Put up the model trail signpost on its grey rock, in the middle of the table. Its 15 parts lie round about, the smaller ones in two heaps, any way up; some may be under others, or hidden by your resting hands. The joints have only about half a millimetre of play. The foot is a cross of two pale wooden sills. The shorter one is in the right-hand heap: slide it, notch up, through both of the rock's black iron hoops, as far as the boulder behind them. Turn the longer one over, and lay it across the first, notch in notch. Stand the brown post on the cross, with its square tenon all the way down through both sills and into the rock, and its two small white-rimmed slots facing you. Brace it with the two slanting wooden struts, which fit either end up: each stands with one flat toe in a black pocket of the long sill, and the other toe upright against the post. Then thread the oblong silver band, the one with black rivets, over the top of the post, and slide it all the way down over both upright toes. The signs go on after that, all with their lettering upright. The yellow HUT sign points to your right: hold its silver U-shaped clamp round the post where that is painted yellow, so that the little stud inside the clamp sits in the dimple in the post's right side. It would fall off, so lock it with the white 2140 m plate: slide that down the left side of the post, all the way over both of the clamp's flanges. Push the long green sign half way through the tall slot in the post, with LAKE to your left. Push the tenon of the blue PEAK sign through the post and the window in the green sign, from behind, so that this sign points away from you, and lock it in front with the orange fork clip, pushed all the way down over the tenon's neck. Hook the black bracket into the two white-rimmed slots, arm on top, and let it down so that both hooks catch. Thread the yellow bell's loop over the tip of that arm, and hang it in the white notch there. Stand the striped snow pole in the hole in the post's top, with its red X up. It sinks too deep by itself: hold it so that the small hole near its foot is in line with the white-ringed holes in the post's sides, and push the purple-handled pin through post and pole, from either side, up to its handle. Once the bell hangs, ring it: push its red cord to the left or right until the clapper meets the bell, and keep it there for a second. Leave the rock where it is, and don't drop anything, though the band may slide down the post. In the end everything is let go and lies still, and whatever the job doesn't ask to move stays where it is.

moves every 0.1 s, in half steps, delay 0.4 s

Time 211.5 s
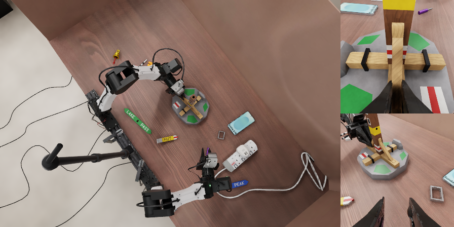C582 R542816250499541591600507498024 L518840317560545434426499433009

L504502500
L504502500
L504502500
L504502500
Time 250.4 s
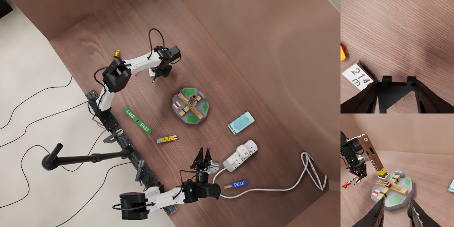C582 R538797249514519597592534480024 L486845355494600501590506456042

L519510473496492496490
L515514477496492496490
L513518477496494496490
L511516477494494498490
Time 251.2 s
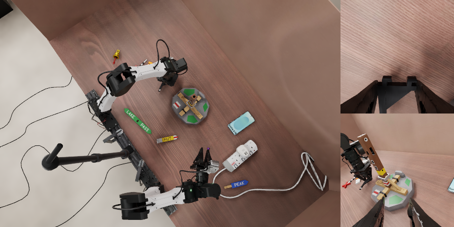C582 R538797249514519597592534480024 L494849345497600502591504458042

L509514487496496496490
L505510490496496498490
L504504492
L504500492
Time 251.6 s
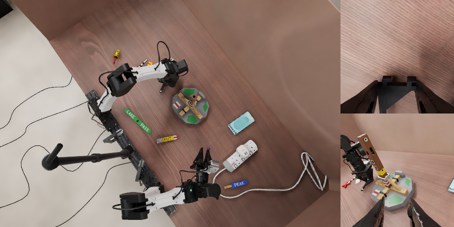C582 R538797249514519597592534480024 L495850344498600502591503459042

L504500492
L504500492
L504500492
L504500492
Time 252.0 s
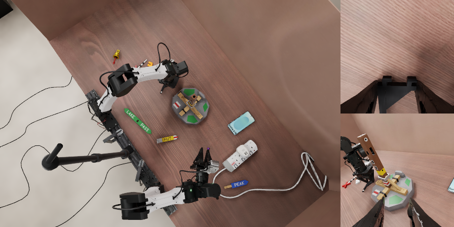C582 R538797249514519597592534480024 L496852343498600503592502460042

L504500492
L504500494
L504500494
L502500496
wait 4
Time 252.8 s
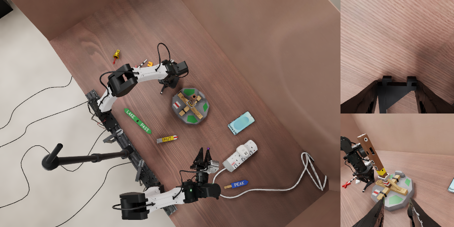C582 R538797249514519597592534480024 L496852343499600502592502461042

L500500502500500500529
L500500502500500500529
L500500502500500500518
hold
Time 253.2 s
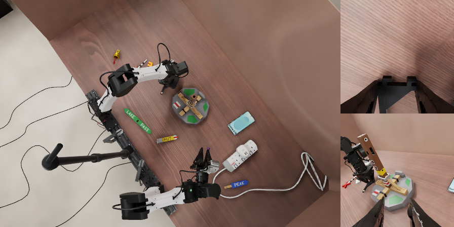C582 R538797249514519597592534480024 L496852342499600501592501461042

hold
hold
hold
hold
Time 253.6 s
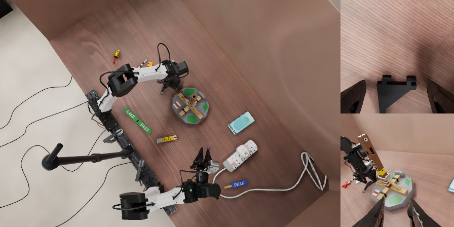C582 R538797249514519597592534480024 L496852342499600500592501461070

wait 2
R503500514498498506526 L512472507504500494500
R505502526497496514526 L527446513505500486500
R507502524497496512513 L529444514507500486500
R506506528493500520500 L523440511505500488500
R502514530489502527500 L510438505504500492500
R498522536486504537500 L500438500502500496500
R498528540482506541500 L496436498500500498500
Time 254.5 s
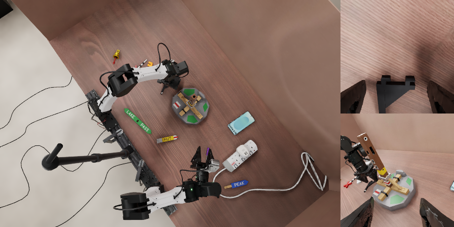C582 R539798251513520597591536481049 L497851342500600501592500461070

R494530540478508541500 L504440502
R492532540476510541500 L516446507505500490500
R490534539474510540500 L519450509505500488500
R490536539474512541500 L516452507505500488500
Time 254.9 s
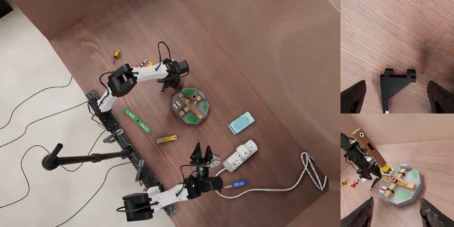C582 R537801255508527596584550479050 L495849342496600499592503461070

R486538537472512540500 L516454507505500488500
R484538535468512538500 L516456507505500488500
R480538531466512536500 L516460507505500488500
R480536529466512532500 L510474503504500492500
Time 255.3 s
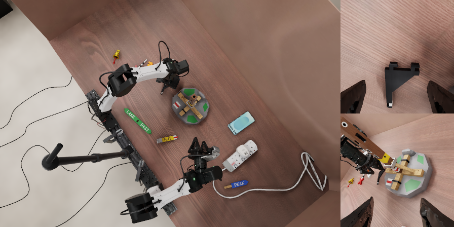C582 R533808261501540592570565471050 L494847341494600498592505461070

R475538527464514530500 L504490500
R471538526462514528500
R469538522459514526500
R469538518459514524500
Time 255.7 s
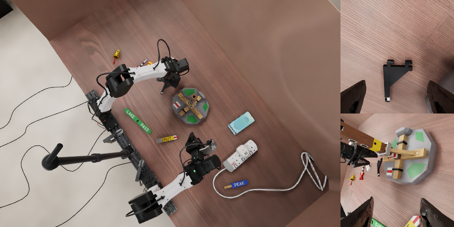C582 R528815266493555584554572457050 L496842342499600500592501461070

R469538514457514520500
R466536510455514517500
R464534506455516513500
R466532504452516509500
